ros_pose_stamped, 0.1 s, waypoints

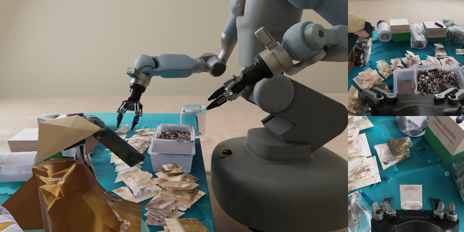R 559 -58 22, 30 49 -82, 85 -52 0, 72. L 294 329 199, 77 -23 -59, -25 -97 4, 104. Camera 458 1106 375, -9 -96 -26, -100 9 0
right_pose: {position: {x: 0.5589, y: -0.0580, z: 0.0215}, orientation: {x: -0.832, y: -0.467, z: -0.260, w: 0.146}}
right_gripper: {position: 0.0717}
left_pose: {position: {x: 0.2936, y: 0.3286, z: 0.1994}, orientation: {x: 0.886, y: -0.105, z: 0.445, w: 0.075}}
left_gripper: {position: 0.1036}

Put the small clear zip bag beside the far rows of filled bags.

right_pose: {position: {x: 0.5498, y: -0.0663, z: 0.0570}, orientation: {x: -0.832, y: -0.467, z: -0.263, w: 0.145}}
right_gripper: {position: 0.0716}
